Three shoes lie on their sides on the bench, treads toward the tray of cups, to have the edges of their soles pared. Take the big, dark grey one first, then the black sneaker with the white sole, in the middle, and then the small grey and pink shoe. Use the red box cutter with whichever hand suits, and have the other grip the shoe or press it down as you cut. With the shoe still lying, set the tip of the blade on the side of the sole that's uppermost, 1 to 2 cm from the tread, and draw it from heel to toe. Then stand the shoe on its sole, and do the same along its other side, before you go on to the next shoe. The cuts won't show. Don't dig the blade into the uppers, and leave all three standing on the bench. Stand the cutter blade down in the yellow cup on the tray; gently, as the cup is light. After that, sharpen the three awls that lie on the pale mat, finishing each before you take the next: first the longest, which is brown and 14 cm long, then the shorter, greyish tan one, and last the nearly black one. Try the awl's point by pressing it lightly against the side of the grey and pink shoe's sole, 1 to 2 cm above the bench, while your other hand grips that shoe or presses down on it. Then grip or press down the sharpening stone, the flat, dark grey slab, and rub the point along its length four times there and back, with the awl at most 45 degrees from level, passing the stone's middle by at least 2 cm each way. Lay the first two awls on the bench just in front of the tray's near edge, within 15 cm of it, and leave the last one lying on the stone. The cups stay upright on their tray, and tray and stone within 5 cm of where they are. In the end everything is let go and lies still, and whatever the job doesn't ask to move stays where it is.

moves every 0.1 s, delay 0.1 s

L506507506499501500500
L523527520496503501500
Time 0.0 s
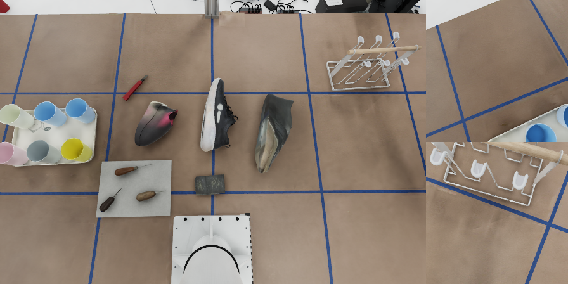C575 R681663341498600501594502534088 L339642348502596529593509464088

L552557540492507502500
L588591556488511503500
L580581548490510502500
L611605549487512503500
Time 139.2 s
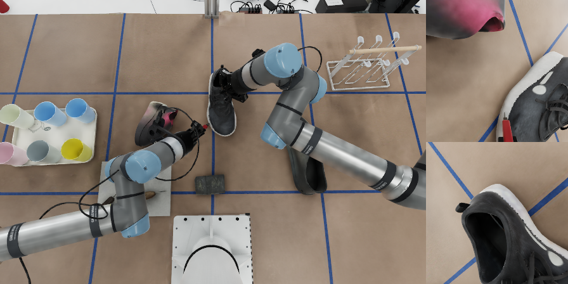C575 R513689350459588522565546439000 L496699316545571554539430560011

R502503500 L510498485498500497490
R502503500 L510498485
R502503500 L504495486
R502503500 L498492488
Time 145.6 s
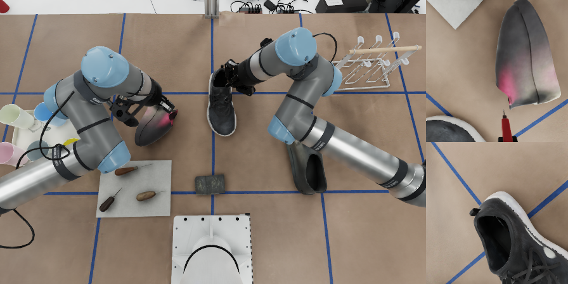C575 R518678350459589522565545439000 L463676338521596518419507558011

L448488553486471493490
L468491532492482496490
L483495517496491498490
L491497508498495499490
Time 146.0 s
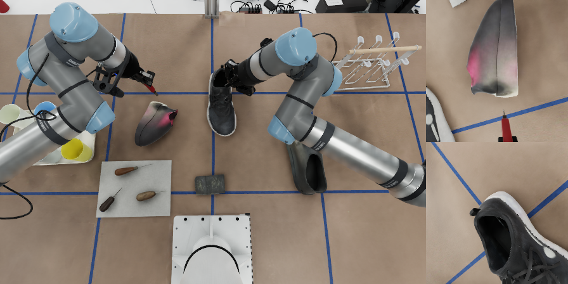C575 R517677350459589522565545439000 L451674350523597512408517536011

L496499504
L498499502
hold
hold
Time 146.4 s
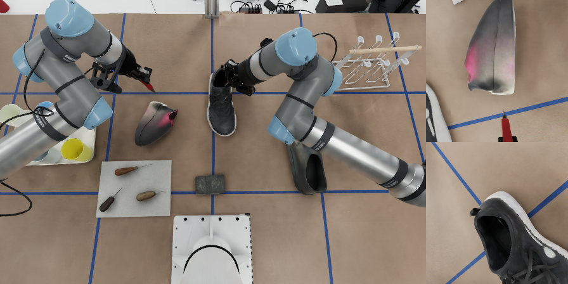C575 R517677350459589522565545439000 L450673351523597512407518533011

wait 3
R482506497500500501500
R436520487499503503500
R376536467498505506500
R384533468498505506500
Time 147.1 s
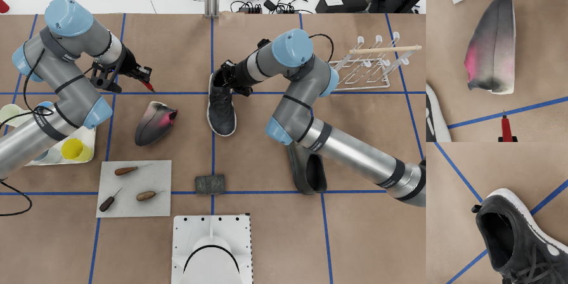C575 R510680348458588522564546438000 L450673351523597512407518533011

R347537446497507508500
R383527455498506506500
R367525440497507508500
R402516452498505506500
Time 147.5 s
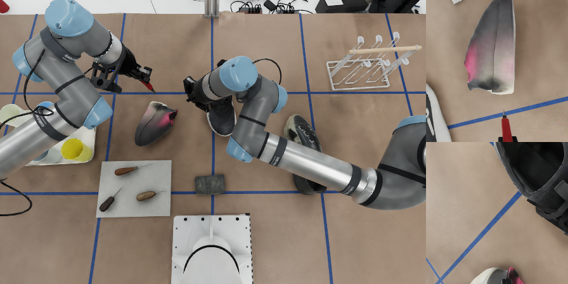C575 R477688338454586523557548433000 L450673351523597512407518533011

R412512453498505506500
R440507466498503504500
R461505477499502502500
R478503487
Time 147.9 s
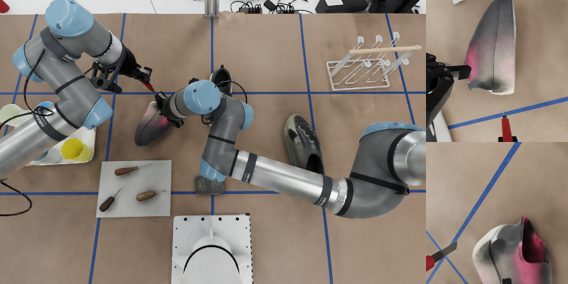C575 R458691328452584523553549431000 L450673351523597512407518533011

R488502493
R494501496
R496501497
R498500498
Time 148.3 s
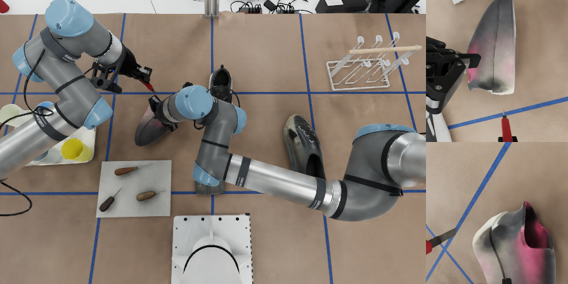C575 R456691326452584523552549430000 L450673351523597512407518533011

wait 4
R501502500
R501504500
R501505500
R501506500
R501507500
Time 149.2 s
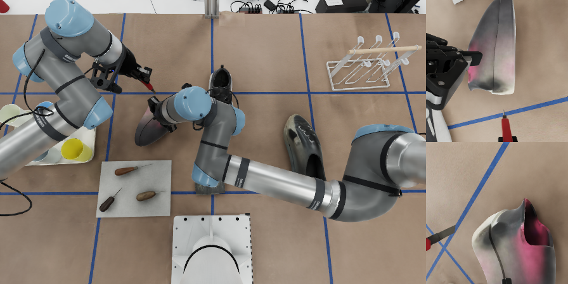C575 R455691326452584523552549430000 L450673351523597512407518533011

R501508501
R501507501
R501507501
R501506500
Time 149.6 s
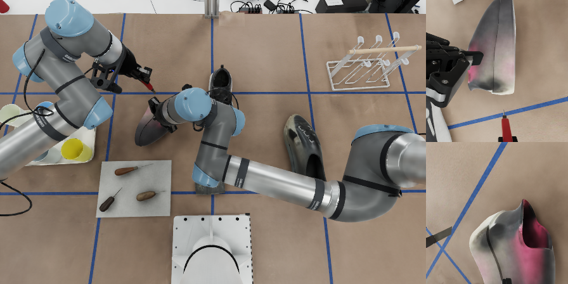C575 R455693326452584523552549430000 L450673351523597512407518533011

R500505500
R500505500
R500505500
R500505500
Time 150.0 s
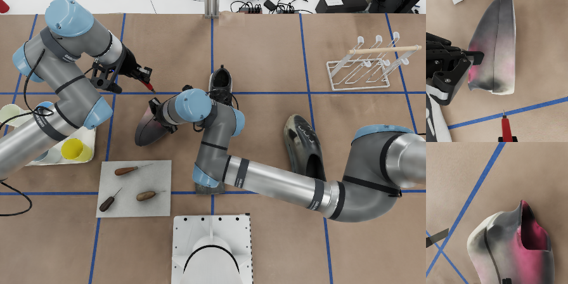C575 R455694326452584523552549430000 L450673351523597512407518533011

R500504500
R500504500
R500504500
R500504500
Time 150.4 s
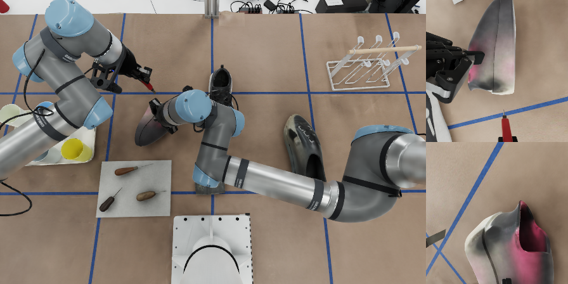C575 R455695326452584523552549430000 L450673351523597512407518533011

R501504500
R501504500
R501504500
R501504500
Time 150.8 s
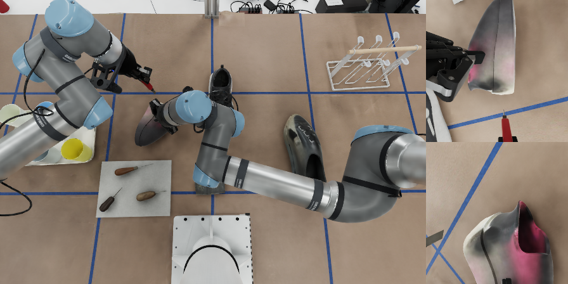C575 R455696326452584523552549430000 L450673351523597512407518533011

R501503500
R501503500
R501502500
R502502500
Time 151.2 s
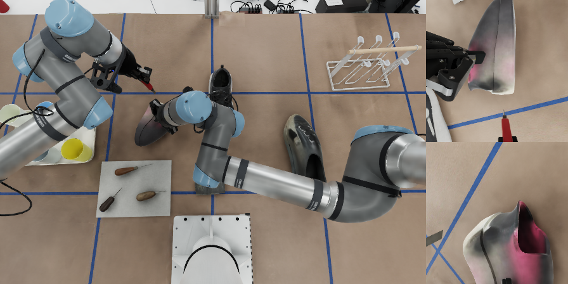C575 R455696326451584523552549431000 L450673351523597512407518533011

R502502500
R502502500
R502502500
R502502500
R502503500
R502503499
R502503499
R502503499
R502503499
R502503499
R502503500
R502503500
R502503500
R502503500
R502503500 L500506500499501500490
R502503500 L500512500497501501490
R502503500 L501518500496502501490
R502503500 L502522500495502502490
R502503500 L502519499496502501490
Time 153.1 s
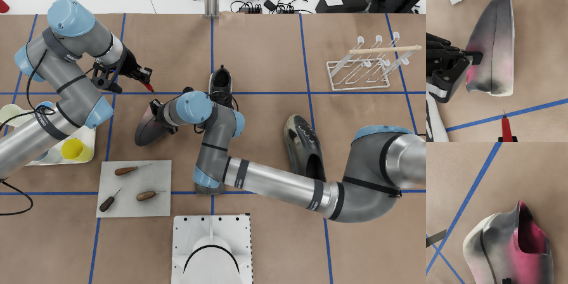C575 R455696326451584523552549431000 L449676351522597510408518534011

R502503500 L500514493497502501490
R502503500 L498509488
R502503500 L496505482
R502503500 L494503478
